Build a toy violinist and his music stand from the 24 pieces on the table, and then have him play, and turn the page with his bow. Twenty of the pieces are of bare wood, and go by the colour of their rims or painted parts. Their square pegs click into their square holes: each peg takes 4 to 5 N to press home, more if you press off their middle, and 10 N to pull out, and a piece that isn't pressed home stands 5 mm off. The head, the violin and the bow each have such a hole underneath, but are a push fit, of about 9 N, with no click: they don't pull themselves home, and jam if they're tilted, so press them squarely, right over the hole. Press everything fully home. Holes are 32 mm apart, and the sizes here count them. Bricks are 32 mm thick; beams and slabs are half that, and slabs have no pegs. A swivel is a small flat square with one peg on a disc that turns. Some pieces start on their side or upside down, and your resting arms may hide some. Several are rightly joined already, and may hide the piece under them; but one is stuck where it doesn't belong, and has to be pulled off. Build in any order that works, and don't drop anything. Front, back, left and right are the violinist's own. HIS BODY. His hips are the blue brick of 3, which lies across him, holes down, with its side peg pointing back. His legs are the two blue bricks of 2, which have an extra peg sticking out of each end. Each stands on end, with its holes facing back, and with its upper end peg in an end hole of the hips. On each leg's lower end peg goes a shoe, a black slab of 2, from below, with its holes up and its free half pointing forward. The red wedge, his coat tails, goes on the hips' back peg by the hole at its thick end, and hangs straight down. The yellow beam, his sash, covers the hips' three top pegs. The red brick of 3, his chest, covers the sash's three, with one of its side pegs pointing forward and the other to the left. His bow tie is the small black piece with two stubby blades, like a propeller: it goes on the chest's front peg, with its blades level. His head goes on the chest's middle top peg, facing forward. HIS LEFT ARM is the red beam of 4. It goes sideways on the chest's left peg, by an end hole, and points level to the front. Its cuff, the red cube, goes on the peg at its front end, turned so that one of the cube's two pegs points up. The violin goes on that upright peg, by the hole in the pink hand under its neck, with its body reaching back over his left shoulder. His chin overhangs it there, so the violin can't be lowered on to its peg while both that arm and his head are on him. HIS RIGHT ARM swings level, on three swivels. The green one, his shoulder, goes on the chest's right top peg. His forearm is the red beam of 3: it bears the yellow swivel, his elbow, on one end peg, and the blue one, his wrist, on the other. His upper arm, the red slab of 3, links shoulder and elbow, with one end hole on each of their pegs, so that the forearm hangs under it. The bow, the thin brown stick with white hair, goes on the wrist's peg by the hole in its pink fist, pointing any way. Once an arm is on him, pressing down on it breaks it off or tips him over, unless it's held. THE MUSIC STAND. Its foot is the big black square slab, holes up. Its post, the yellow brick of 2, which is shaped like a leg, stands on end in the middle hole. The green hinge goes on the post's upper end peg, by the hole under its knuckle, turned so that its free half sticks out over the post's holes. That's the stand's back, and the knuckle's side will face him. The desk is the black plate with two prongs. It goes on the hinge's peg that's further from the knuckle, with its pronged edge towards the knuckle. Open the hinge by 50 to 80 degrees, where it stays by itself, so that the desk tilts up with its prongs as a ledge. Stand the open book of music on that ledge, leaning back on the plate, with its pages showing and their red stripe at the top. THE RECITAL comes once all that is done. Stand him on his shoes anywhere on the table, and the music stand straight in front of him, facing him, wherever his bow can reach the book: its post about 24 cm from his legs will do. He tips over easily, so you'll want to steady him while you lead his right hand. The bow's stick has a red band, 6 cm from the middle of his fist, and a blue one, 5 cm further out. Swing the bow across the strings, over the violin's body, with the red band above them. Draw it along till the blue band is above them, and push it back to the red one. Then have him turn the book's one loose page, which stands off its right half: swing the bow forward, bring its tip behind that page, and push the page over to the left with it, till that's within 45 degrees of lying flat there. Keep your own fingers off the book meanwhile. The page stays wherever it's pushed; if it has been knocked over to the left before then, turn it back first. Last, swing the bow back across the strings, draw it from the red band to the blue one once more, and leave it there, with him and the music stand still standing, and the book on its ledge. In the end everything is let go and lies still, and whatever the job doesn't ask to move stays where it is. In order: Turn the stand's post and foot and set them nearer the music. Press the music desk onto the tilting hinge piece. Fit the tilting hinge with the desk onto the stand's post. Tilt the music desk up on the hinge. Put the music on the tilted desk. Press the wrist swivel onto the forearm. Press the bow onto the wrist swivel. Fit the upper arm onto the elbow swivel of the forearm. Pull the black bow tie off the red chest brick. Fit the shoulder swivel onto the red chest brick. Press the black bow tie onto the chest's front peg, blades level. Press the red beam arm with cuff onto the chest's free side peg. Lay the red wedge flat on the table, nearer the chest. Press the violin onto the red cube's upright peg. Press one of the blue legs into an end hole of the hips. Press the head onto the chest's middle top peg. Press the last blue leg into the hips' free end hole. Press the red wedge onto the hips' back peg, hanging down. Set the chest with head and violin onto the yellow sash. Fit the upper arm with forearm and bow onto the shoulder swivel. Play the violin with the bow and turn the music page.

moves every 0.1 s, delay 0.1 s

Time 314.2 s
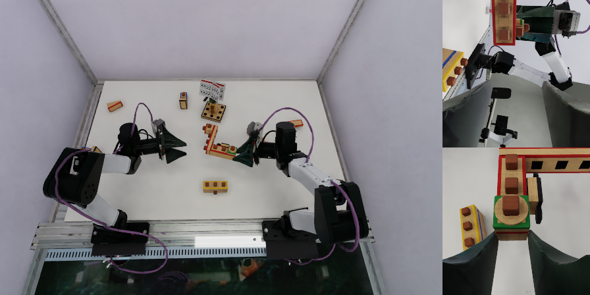C561 R516697355405524521525516595031 L471691358597510523506401516054

R523527504509508496490 L488498511508490505500
R527527500509509496490 L486499514508489506500
R535533497509512495490 L483500517508487507500
R527526497507509496490 L487498513507489506500
R525524493507509496490 L485499516508489507500
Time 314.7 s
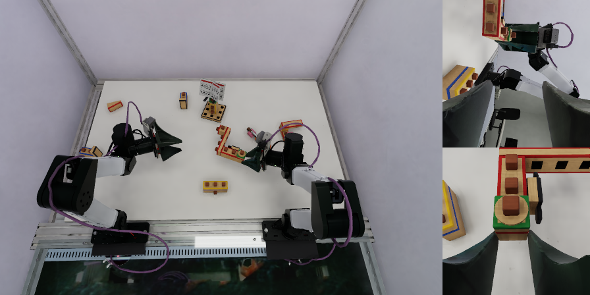C561 R526708356409525534537509592031 L466691362592514537511401510054

R525524490507510496490 L483501519509487509500
R526526487505511496490 L482501520508487509500
R519524489504508496490 L478499525511485511500
R511518495505504497490 L476498530512484514500
R506518498505502498490 L472498536514483517533
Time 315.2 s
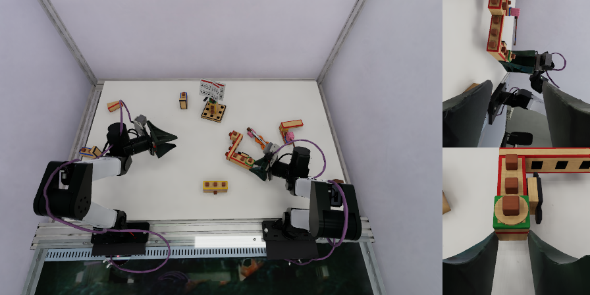C561 R534717353415527545548505588031 L460694368583520551520402507054

R505523497503501499490 L469496541515482519533
R503521497 L468493545516483521524
R502515498504500499490 L466493545516484522500
R502509499505500499490 L465494545515485523500
R502507499505500499490 L463496545514485524500
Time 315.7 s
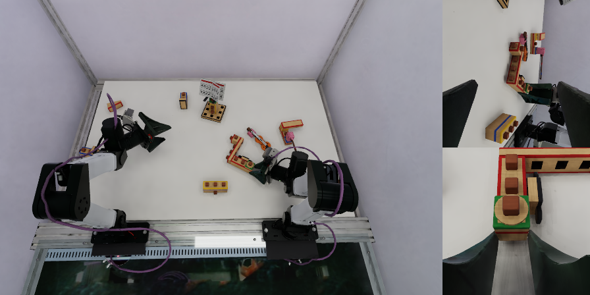C561 R534725353415528546549505587031 L449698380566530569540409502087

R502506497504500499490 L473496534510489518500
R501504495 L472499534509490518500
R501502494 L470500535509490520500
R501502494 L475496532508492516500
R501503493 L471495535509491518500
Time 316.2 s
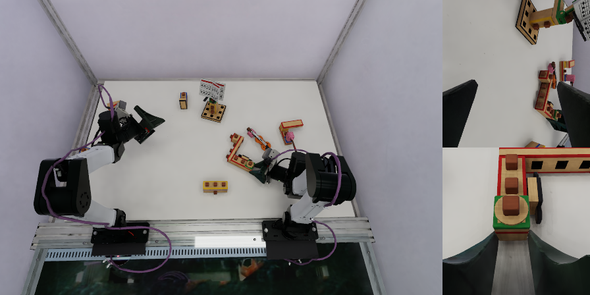C561 R535725354416526547549501587031 L439701391548537579560420501087

R501504493 L469495536509491519500
R501504493 L473494531508492517500
R501502496 L469494533509492518500
L466495534509491520500
L470492532509493517500
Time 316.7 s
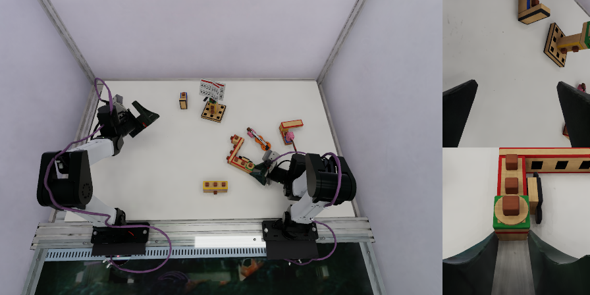C561 R535726352416527547549501587031 L430704399534542584575433503087

L467493534509492519500
L464492535509492520500
L469490532509493518500
L465490534509492519500
L462491534510491520500
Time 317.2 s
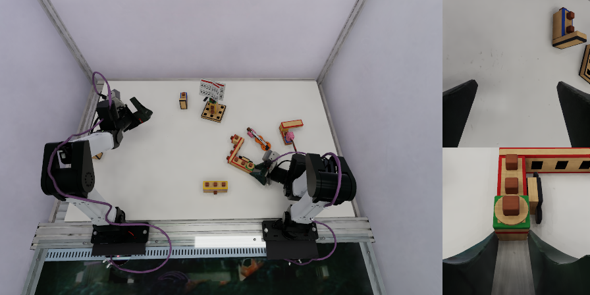C561 R535726352416527547549500587031 L420708408518545587586450508087

L465488533510492518500
L461487535511492519500
L459486536512492520500
L462482535512492518500
L459484535512492519500
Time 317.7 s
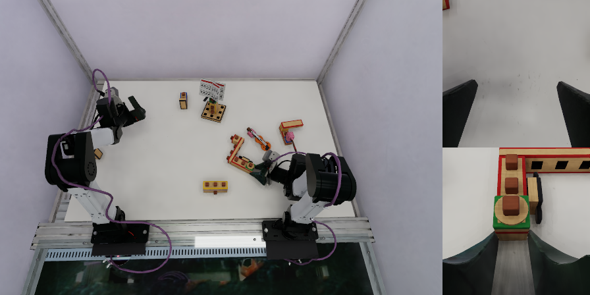C561 R535726352416527547549500587031 L408713415502546589594469514087

L457485534512491519500
L459483533513492518500
L457485531513491518500
L459484529513491517500
L462481529514492516500
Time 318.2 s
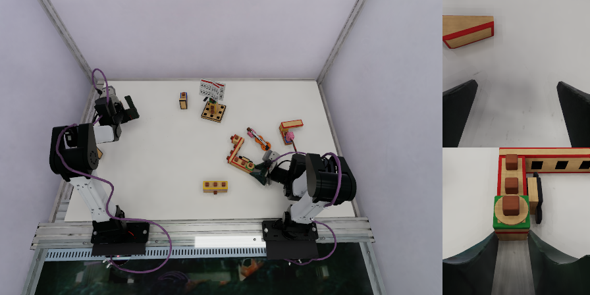C561 R535726352416527547549500587031 L395719421486542590597487521087

L466479527513493514500
L472478524513494511500
L477477523512495509500
L480478521511496507500
L483479520510496505500
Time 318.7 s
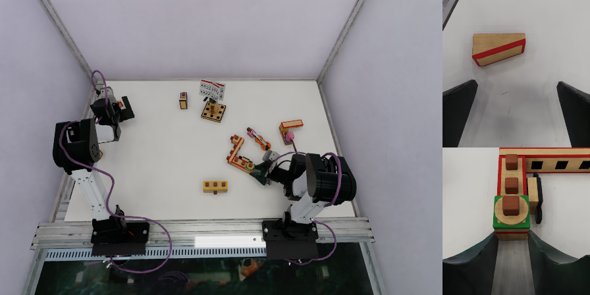C561 R535726352416527547549500587031 L386722425476537590596499526087

L484479518510496504500
L485479518510497504500
L485480518510497504500
L485481517510497504500
L488479516509497503500
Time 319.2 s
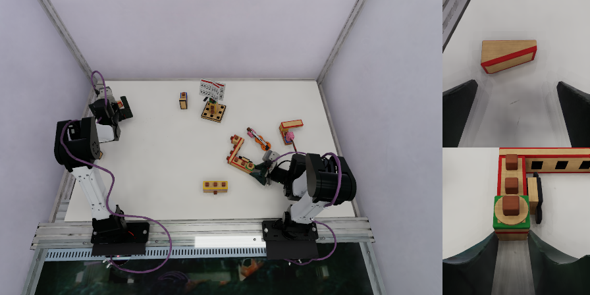C561 R535726352416527547549501587031 L383723427473535590596502529087

L490478515509498502500
L492475515509498502500
L493475514509499502500
L493477514509499502500
L493477513508499502500
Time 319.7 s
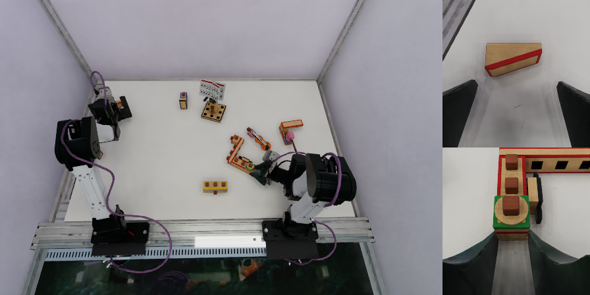C561 R535726352416527547549501587031 L382723428471534590596502530087

L494479512508499501500
L497486508505499501500
L499494503
hold
L501502499
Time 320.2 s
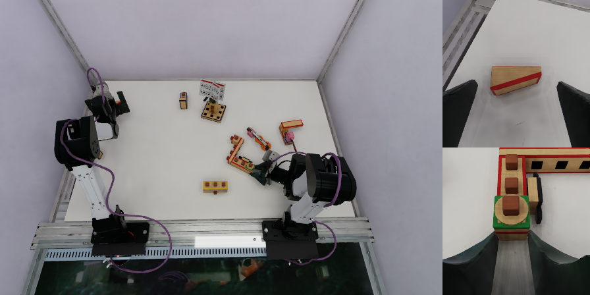C561 R535726352416527547549501587031 L380718431470526592595502531087

L501502499
L502502499
L502502499
L501502499
L501502499
L500502499
L501502499
L500502499
R500500500500500500524 L500506501
R499500500499500500524 L499510504
R499500500499500500522 L499514506
L498513508
L498510510
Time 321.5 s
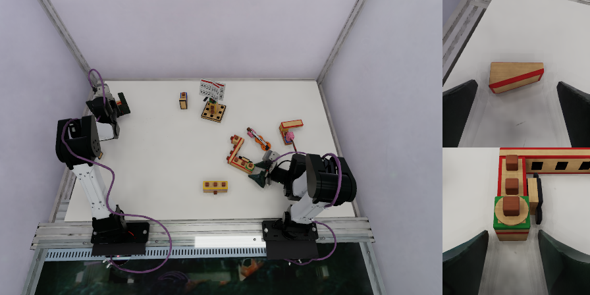C561 R535726352416526547549501587054 L380722431470529591595502531087

L497505511
R501500501 L497503512504500500500
R503499501 L497503511503500500500
R503498501 L496504511503500500500
R503497501 L496504511503500500500
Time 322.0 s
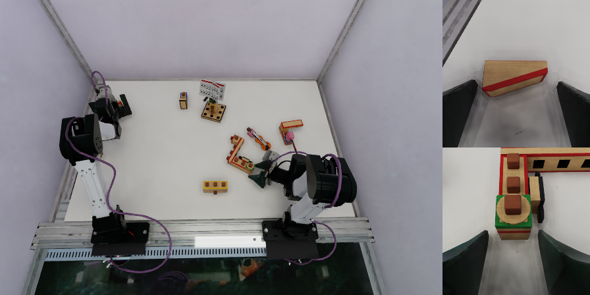C561 R535726351416527546549502587054 L379727434470530591595502531087

R504497501 L497501509503500500500
R504496501 L497498506503500500500
R504496501 L498498503
R504495501 L498498502
R504495501 L498498502
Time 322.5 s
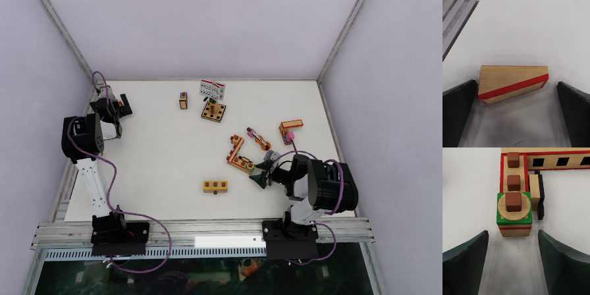C561 R536725351416528547550503587054 L379728436470529591595502531087

R504495501 L498498502
R504494501503499499500 L498498502
R505494502503499499500 L499498502
R505493502 L499498502
R505493502 L500498501
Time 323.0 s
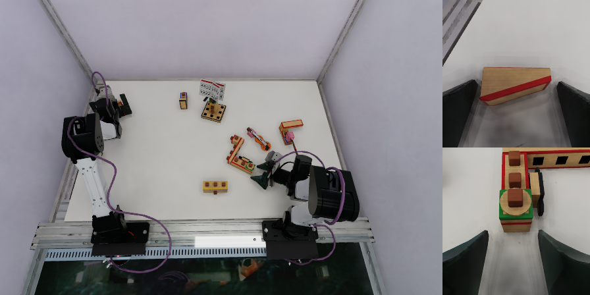C561 R537724350416528547550503587054 L378728436469528591595502531087

R504493501
R504494501
R504494501
R504494501
R507490503502501500500
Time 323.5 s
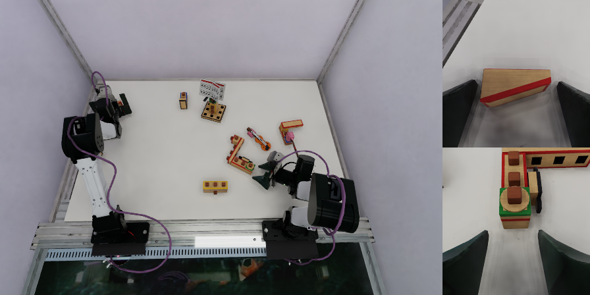C561 R539723349417528548550502587054 L378728436469527591595502531087

R509487505502502500500
R513483511502504500500
R515481515501504500500
R516480519500505500500
R516480521499505499500
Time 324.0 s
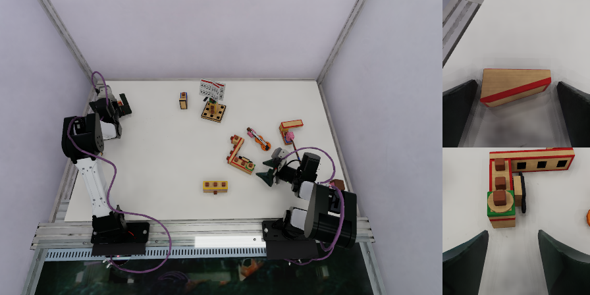C561 R543718352419527552555500584054 L378728436469527591595502531087

R516479524497505497500
R517479528496507495500
R519479533494509493500
R521481535492511491500
R521482537489513490500
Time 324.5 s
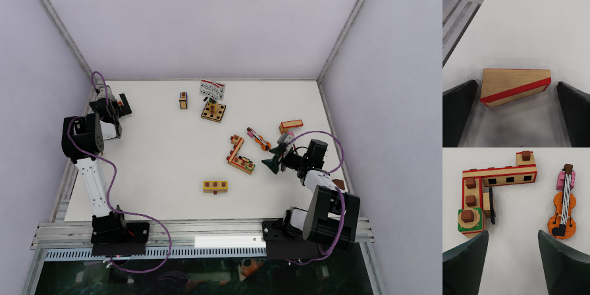C561 R548709362424530557559498580054 L378728436469527591595502531087

R519484539486514489500
R515492530486512491500
R514495530483513490500
R514496532481514489500
R512494536479514487500
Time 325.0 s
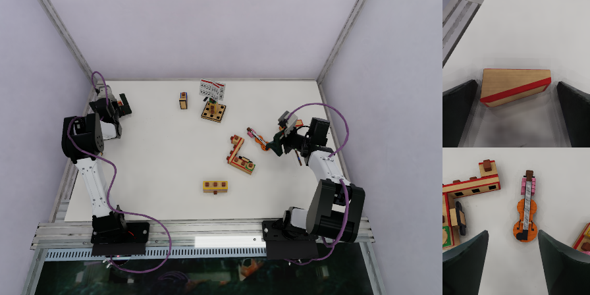C561 R553701375434545561568499574054 L378728436469527591595502531087

R510494537479514485500
R507501530477513484500
R505507524476512483500
R502511519475511482500
R500514516475510480500
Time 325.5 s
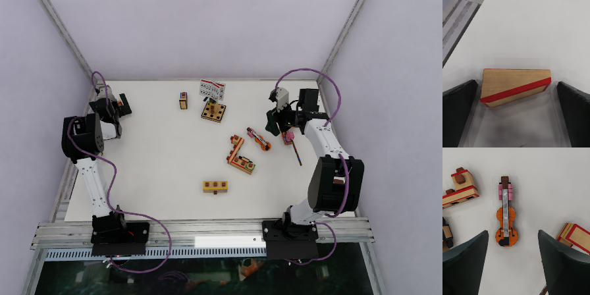C561 R552696390448566554574503567054 L378728436469527591595502531087

R495518513475507479500
R492521510475505478500
R488530505480502481500
R487534500485500484500
R489533497490500487500
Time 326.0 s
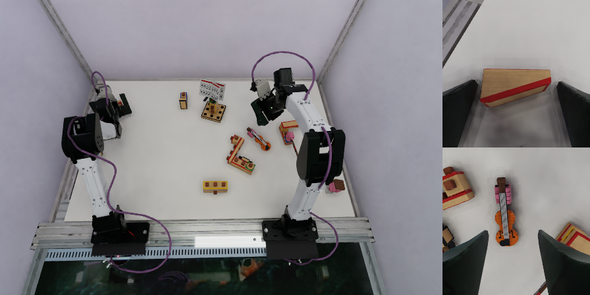C561 R545702397465587535576504565054 L378728436469527591595502531087

R492524501494500490500
R496519506498500493500
R498516508500501495500
R499515509501501496500
R499515509502501497500
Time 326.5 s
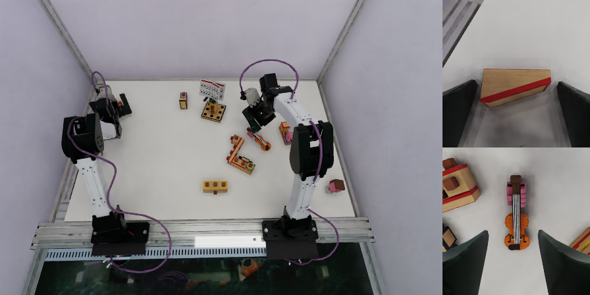C561 R541711395471592526574505567054 L378728436469527591595502531087

R498516508502500497500
R499518506501501497500
R499519505501501497500
R499520505500500497500
R500518505500500497500
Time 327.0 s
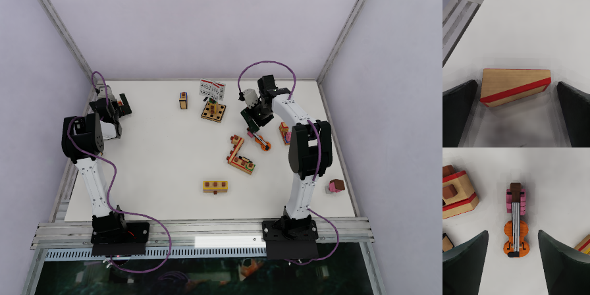C561 R539713396470592527573504568054 L378728436469527591595502531087

R500515505500501497500
R501512504501501497500
R501510503501501497500
R502509503501501497500
R502508504501501497500
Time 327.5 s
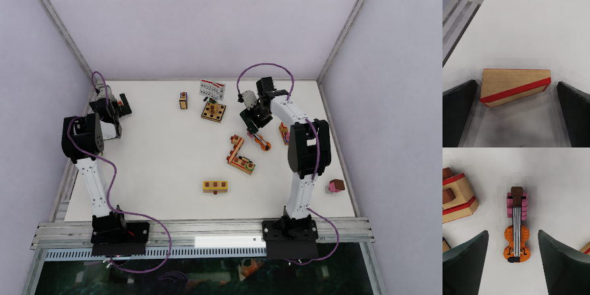C561 R539716396470592527573504568054 L378728436469527591595502531087

R502507503
R502506502
R501505500
hold
hold
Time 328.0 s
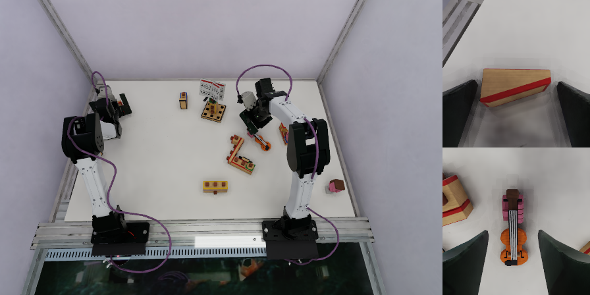C561 R539717397473592528574501568054 L378728436469527591595502531087

hold
hold
R499507500 L501500500500500500460
R498514501499500500500 L501500500500500500460
R497520502 L501500500500500500460
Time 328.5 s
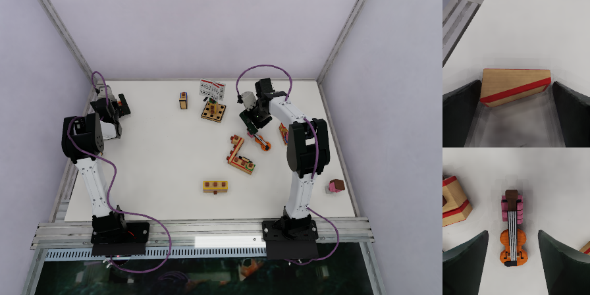C561 R539718397473592528574501567054 L378728436469527591595502531070

R497523503 L501500500500500500460
R497523504 L501495500500500500460
R498522505 L501490500500500500460
R498514505 L501484500
R498507505 L501478500
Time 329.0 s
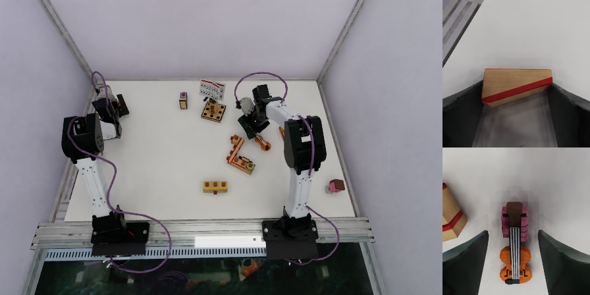C561 R539727396473593526574503567054 L378728436469527591595502531063

R499500505 L502470500
R499497504 L502467501
R499497503 L503464499498502501490
R500498502 L504463496495504503490
R500498502 L510467492490509505490
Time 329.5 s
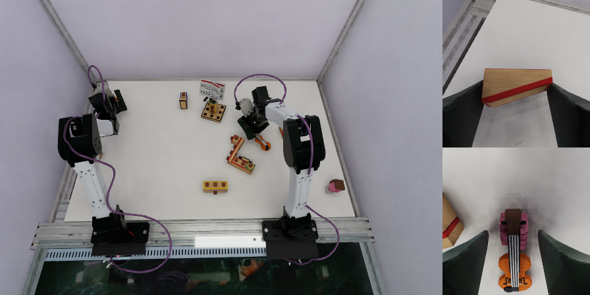C561 R538729397473593527574502567054 L378720436470528591595502531063

R500498502 L516468490487513508490
R500498501 L520475487484517510490
R500498501 L523483484481519511490
R500498501 L523491479478519511490
R500498501 L524496476476519511490
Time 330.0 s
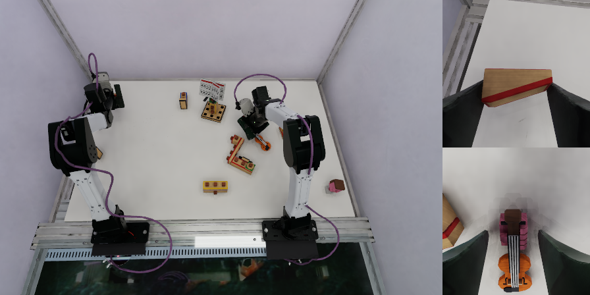C561 R538729397473593527574502567054 L382709432480539590598512517063

R500498501 L525498473475519511490
L527499471475519511490
R500498501 L528500468475519510490
R500498501 L526501466475519510490
R500498501 L525502464474518510490
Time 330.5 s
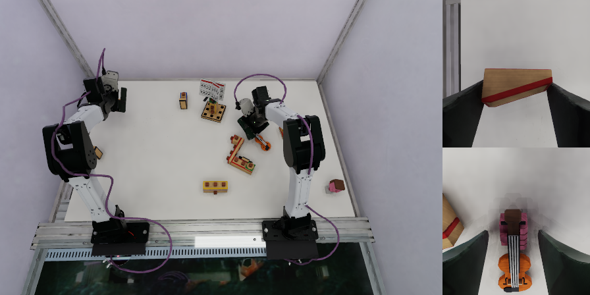C561 R538729397473593527574502567054 L389708423491560579597523494063

L524502463474518510490
L523502461474517509490
L522502458473516509490
R500498501 L520502456473515510490
L518503455472514510490
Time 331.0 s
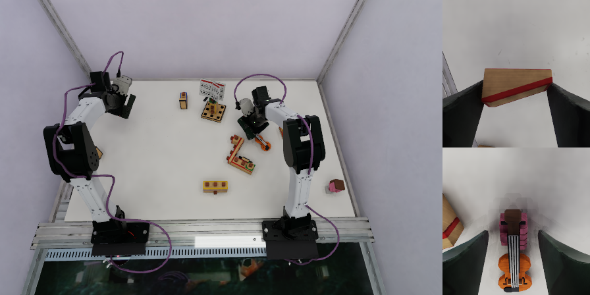C561 R538729397473593527574502567054 L397709413498579561591526469063

L516505454472514510490
L514508452470513510490
L512512451469512511490
L512517449467512511490
L511522448466512511490
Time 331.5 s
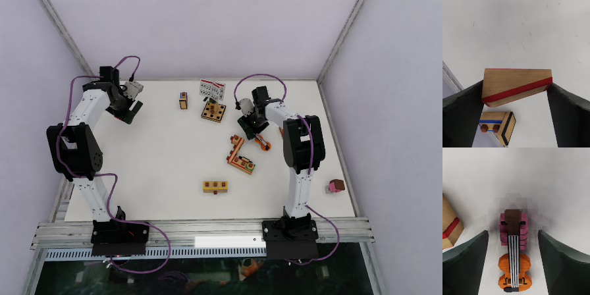C561 R538729397473593527574502567054 L403707401497592540583524450063

L510524446465511511490
L508523446465511511490
L507521447465511511490
L506522448466511511490
L504524449466510512490
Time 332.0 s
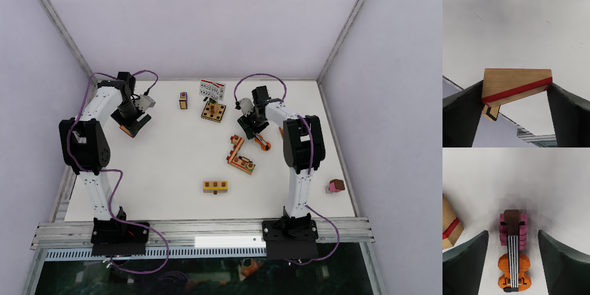C561 R538729397473592527574502567054 L408713388492599511575513435063

L502528455471508510490
L499529461476507508490
L498528467481505507490
L496522470484504506490
L497523477487504505490
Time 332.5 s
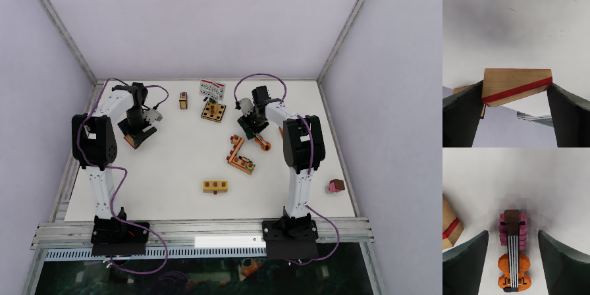C561 R538729397473592527574502567054 L410720379485599492571505429063

L497522482489504504490
L497522483489503503490
L497522483489503503490
L497521482489503503490
L497519482489503503490
